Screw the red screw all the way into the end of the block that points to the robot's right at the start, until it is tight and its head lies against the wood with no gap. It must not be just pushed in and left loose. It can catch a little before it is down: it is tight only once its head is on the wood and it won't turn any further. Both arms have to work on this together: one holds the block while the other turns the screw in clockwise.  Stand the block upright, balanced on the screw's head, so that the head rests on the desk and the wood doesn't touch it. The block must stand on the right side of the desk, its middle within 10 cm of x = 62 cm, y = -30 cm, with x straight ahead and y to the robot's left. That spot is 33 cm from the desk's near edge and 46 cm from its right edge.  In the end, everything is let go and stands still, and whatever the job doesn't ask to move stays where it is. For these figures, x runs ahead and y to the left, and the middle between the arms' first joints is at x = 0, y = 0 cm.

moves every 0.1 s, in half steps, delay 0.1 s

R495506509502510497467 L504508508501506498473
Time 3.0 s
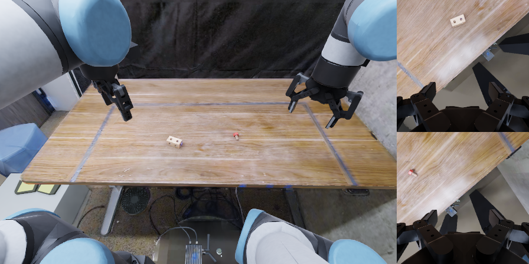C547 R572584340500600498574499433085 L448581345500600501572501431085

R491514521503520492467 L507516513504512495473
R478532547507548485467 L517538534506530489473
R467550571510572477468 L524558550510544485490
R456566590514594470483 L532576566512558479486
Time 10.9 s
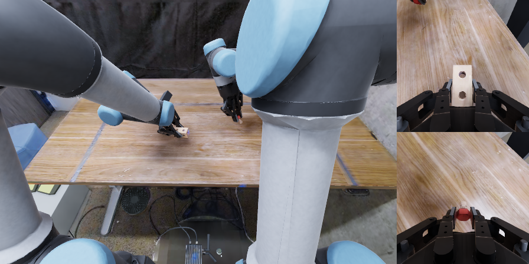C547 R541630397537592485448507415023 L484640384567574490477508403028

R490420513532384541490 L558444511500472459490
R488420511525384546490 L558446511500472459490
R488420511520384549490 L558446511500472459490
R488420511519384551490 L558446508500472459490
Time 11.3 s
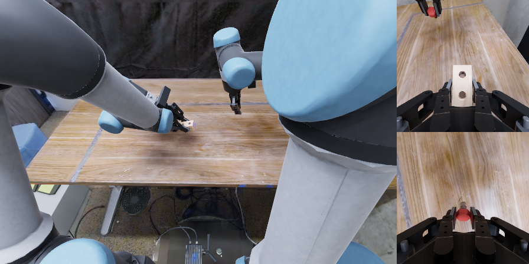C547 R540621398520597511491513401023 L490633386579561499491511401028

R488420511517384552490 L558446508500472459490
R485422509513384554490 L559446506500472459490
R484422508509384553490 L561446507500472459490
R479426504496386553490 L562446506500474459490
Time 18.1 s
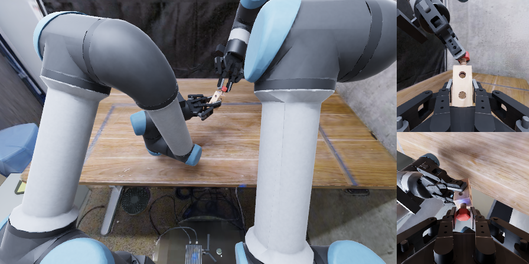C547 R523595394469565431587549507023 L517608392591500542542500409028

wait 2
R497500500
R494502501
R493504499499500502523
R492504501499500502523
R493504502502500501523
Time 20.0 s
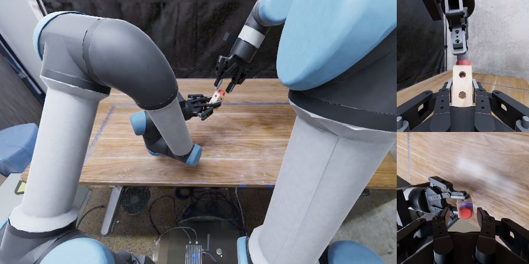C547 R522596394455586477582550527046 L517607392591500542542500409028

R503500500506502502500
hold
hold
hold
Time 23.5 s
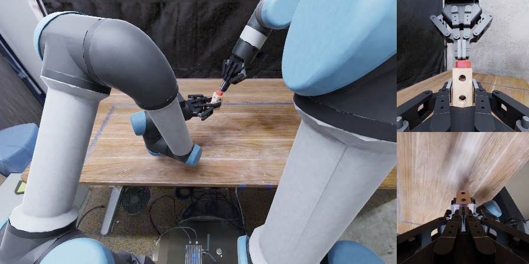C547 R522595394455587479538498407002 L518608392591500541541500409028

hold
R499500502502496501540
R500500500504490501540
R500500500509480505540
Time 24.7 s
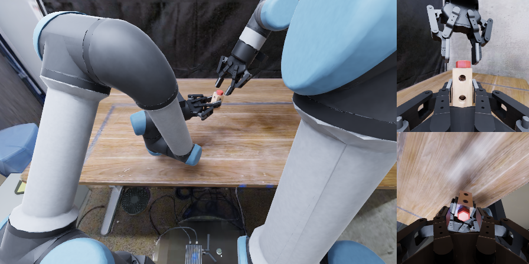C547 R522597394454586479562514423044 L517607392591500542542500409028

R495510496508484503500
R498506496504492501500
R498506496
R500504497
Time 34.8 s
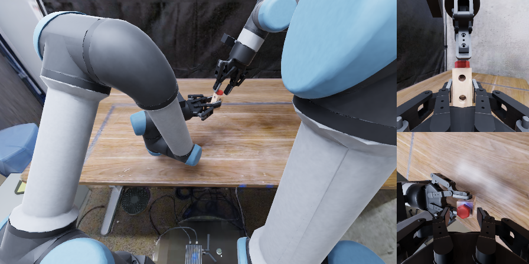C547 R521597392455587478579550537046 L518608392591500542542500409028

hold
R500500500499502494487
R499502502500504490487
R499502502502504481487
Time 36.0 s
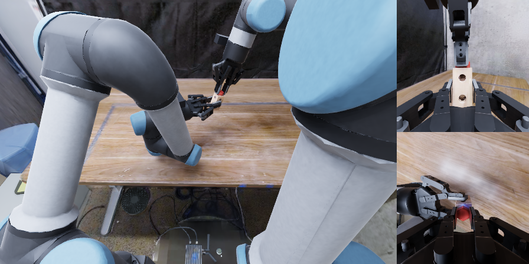C547 R520597393471594483588533534021 L518608392591500542542500409028

R500502497492526494490
R500502497486546492490
R500502497482564488490
R500502497476578486490
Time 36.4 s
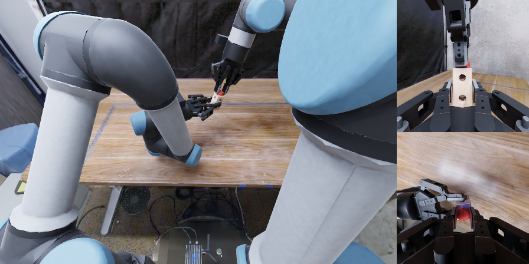C547 R520598393471594484592532521022 L518608392591500541541500409028

R500502497474584484490
R500500497477572487490
R500498497482556491490
R500496497488536493490
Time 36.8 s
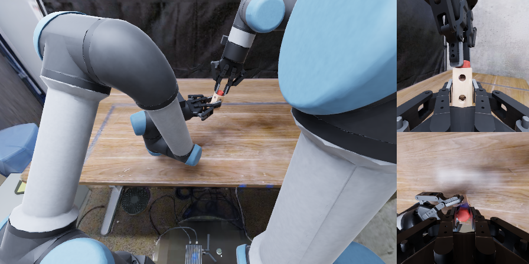C547 R521598393472595484596527487023 L518608392591500541541500409028

R500496497492522497490
R500496497495512496490
R500496497498506499490
hold
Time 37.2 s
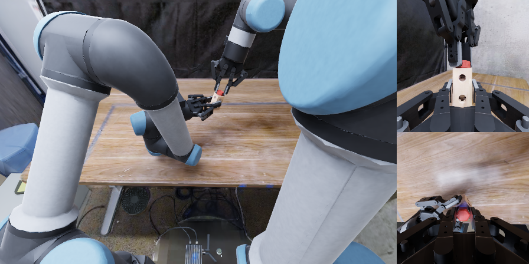C547 R521597393472594483594524478023 L518607391591500541541500409028

hold
hold
hold
hold
L499502502500500500514
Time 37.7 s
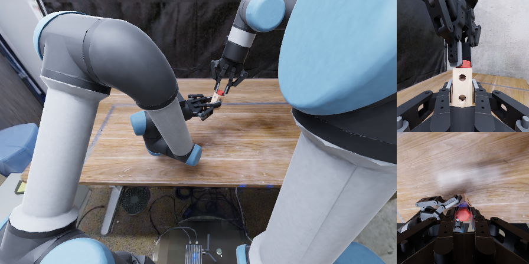C547 R521597393472594484594524477023 L518607392591500541541500409028

L499502502500500500507
L499502502500500500507
L499504502500500500507
L499504502
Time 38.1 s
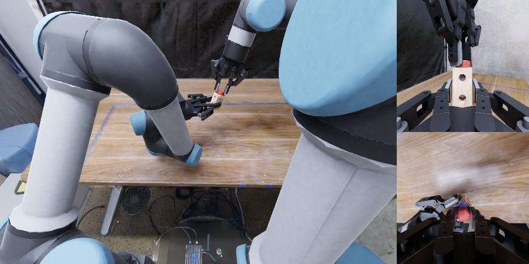C547 R521597393472595484594524477023 L518607392591500541541501409036

L499504502
R500504500
R500504500
R500504500
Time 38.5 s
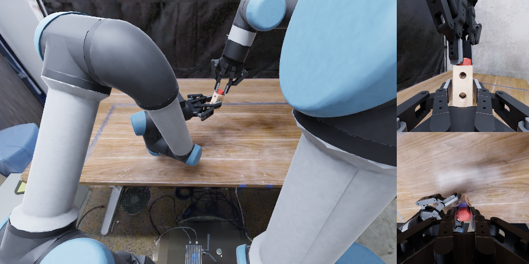C547 R521596393472595484594524477023 L518608392591500541541500409035

R500504500
R500504500
R500504500
hold
R502504501496500505490
R503502502495500509490
R505502504492500517490
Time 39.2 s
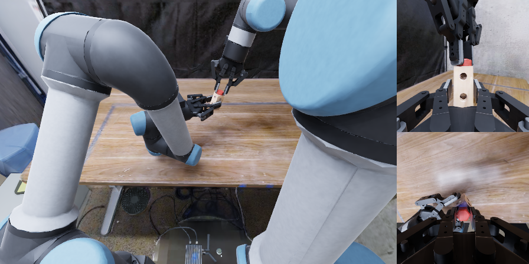C547 R520597393471594483594525477023 L517608392591500541541501409035

R508500506491500521490
R511498509488502524490
R511498509489502527490
R511498509490502525490
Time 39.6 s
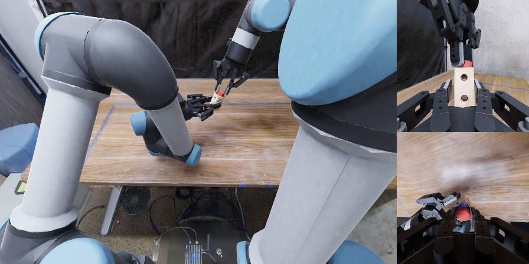C547 R521598393463590478591532476023 L517608392591500541541501409035

R509496507491500521490
R508496506494500513490 L501500498500500500465
R506494505498500509490 L501500498500500500465
R503494505 L501500498500500500465
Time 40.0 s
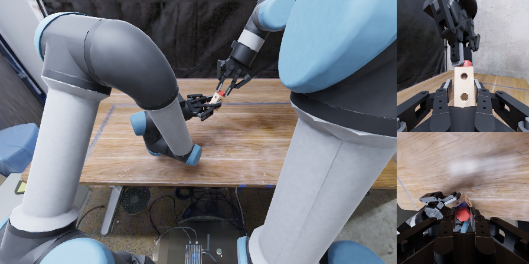C547 R522598393455586475588539474023 L517608392591500541541501409035

R503494505
R503496502 L500500500500498500472
R503496502 L500500500499498502472
R503496502 L500500500499498502472
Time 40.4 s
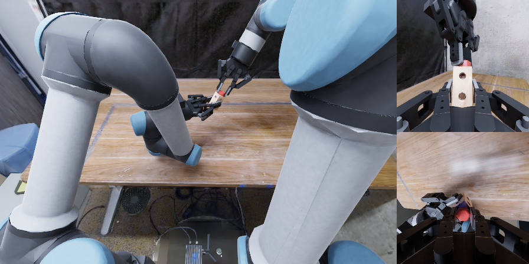C547 R522598393454585475588540474023 L518608392591500542542501409028

R503496502
R503496502
R503496502
R503496502
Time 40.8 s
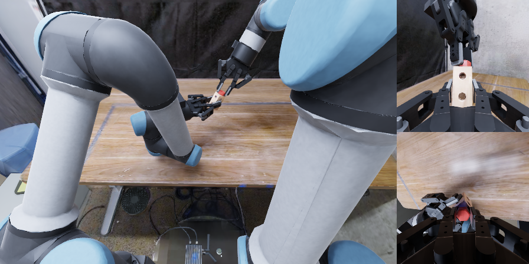C547 R522598393454585475588540474023 L518607392591500542542501409028

R503496502
R503496502
R502496501
R502498501
R502498501
R502498501
R502498501
R500498503
R500498503
R502498501
R502498501
R502498501
R502498501
R502498501
R502498501
R502498501
R502498501
R502498501501500498527
R502498501501500498527
R503496502501500498527
R503496502501500498527
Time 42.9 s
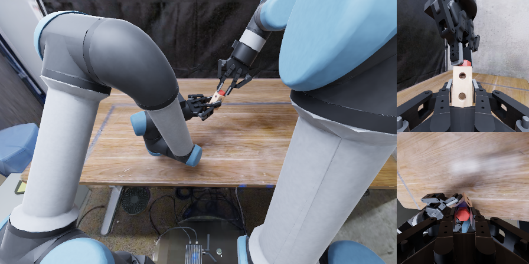C547 R522598393454585475588540474031 L518607392591500542542501409028

R511480506501500498519
R518464509
R530436514 L502500501
R542414518 L502500501503502500490
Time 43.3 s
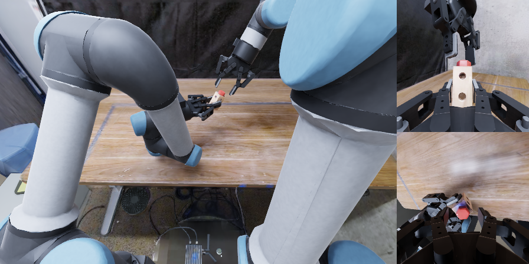C547 R524595394454586476588539474050 L518608392591501542542500409028

R549400519 L518500507520500513490
R555392521 L533502511536500526490
R549402519 L558506521565500547490
R542416515 L580508525587502564490
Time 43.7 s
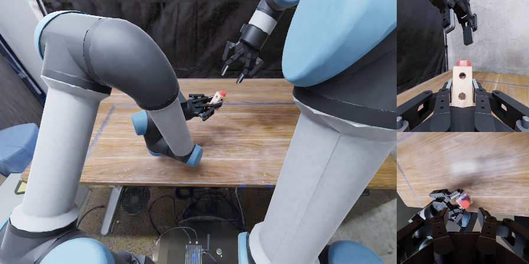C547 R530583397455586476588539474050 L520608393590503542542512410028

R528442510 L596512530604504578490
R518466507 L606514534615508587490
R509482505 L612520536621512592490
R503494502 L615524535623518596490
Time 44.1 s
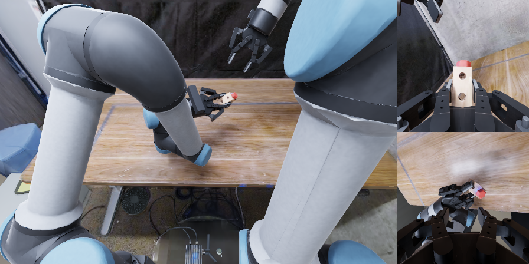C547 R534576398455586476588539474050 L531610397588513545528560426028

L616530534622522597490
L618534535621528599490
L618538535619532598490
L618542535618538599490
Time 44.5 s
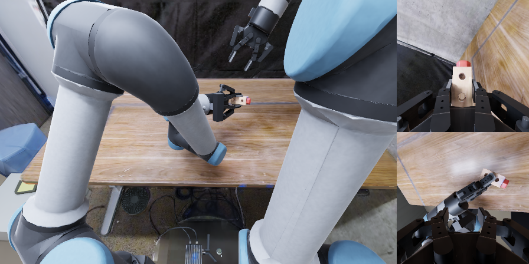C547 R534575399455586476588539474050 L544614401584526547490593466028

L616548534615542599490
L616554534612546600490
L616562534610552600490
L616568534608556602490
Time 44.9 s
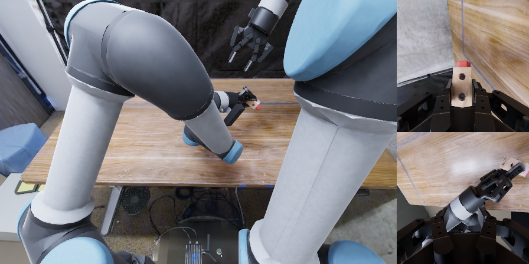C547 R534576399455586476588539474050 L558620406579538548450585516028

L618576535609560597490
L618580535610564593490
L609586533605562584490
L603588531598562573490
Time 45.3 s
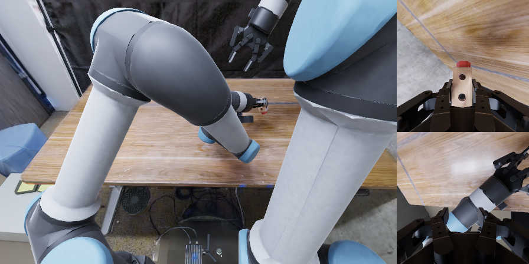C547 R534576399455586476588539474050 L572629410574547548433542561028

L579590522574548554490
L559592516553536540490
L538584507533522523490
L523578503518512512490
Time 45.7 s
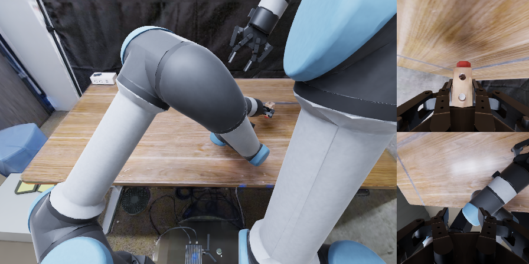C547 R534576399455586476588539474050 L580639413573549548442506581028

L513560500509506507490
L508546499505502504490
L506534499
L504526498
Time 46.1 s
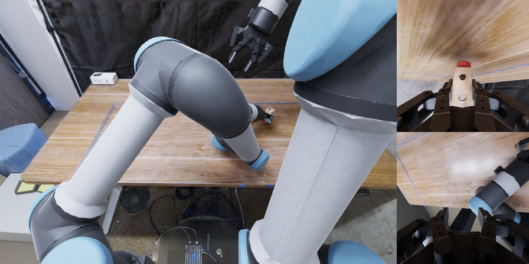C547 R534576399455586476588539474050 L582646413572549549444501583028

L504520498
L504516498
L504512498
L504508498
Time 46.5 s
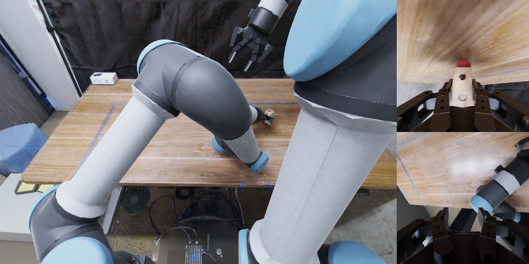C547 R534576399455586476588539474050 L582648413572549549444501583028

L504506498
L504504498
L504504498
L504502498
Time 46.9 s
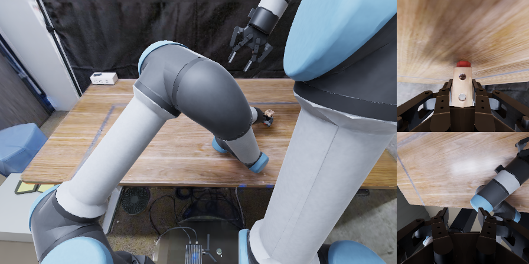C547 R534576399455586476588539474050 L582648413572549549444501583028

hold
hold
hold
hold
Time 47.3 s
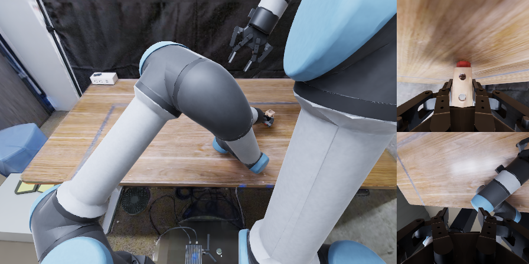C547 R534576399455586476588539474050 L582648413572549549444501583028

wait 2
L498502499
L498504499500500500534
L498504499500500500534
L498504499500500500534
L498504499500500500534
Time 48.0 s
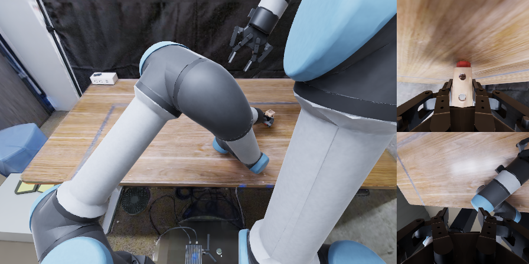C547 R534576399455586476588539474050 L582648413572549549444501583034

L489496494500500500528
L480488487500500500512
L458472472
L440456460
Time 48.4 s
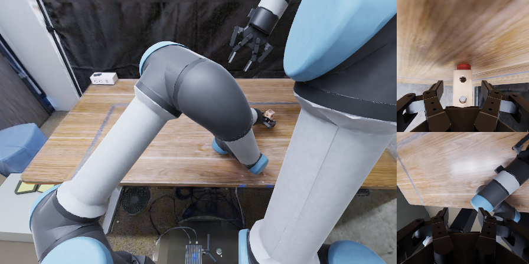C547 R534576399455586476588539474050 L581649412572549549444501583062

L425442453
L414434447
L424440455
L436446462
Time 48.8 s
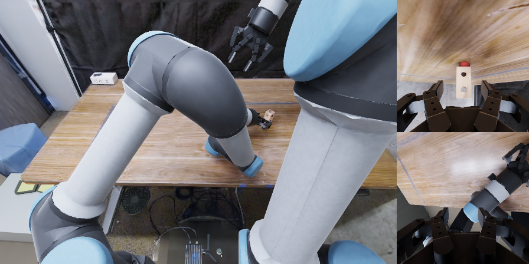C547 R534576399455586476588539474050 L572643405572550548444501583062

L456460475
L472470488
L484478495
L490484500
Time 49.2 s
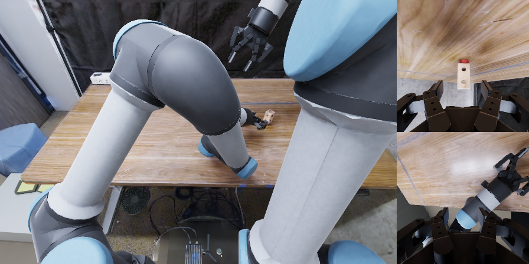C547 R534576399455586476588539474050 L567640402572550548444501583062

L495486503
L496488505
L496488505
L498492503
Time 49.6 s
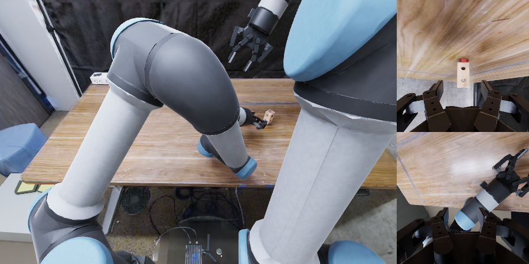C547 R534576399455586476588539474050 L567639402572549549444501583062

L499494502
hold
hold
hold
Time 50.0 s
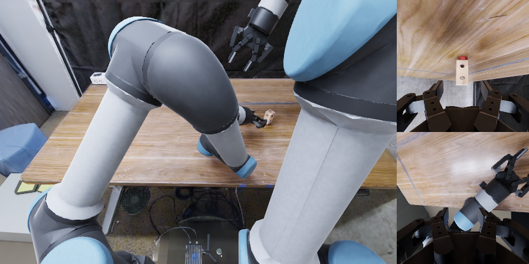C547 R534576399455586476588539474050 L567638403572549549444501583062

hold
hold
hold
hold
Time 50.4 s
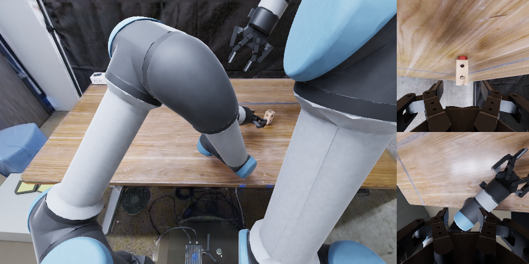C547 R534576399455586476588539474050 L567638403572549549444501583062

hold
hold
hold
hold
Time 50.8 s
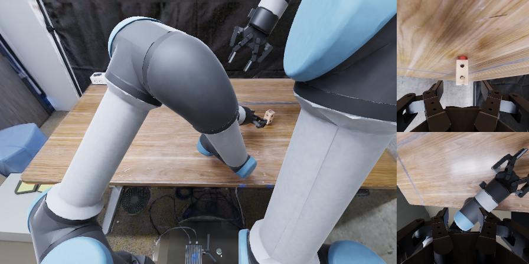C547 R534576399455586476588539474050 L567638403572549549444501583062

hold
hold
hold
hold
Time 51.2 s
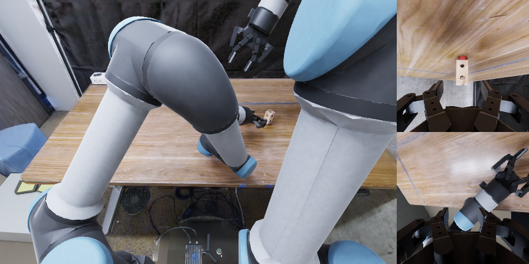C547 R534576399455586476588539474050 L567638403572549549444501583062

done
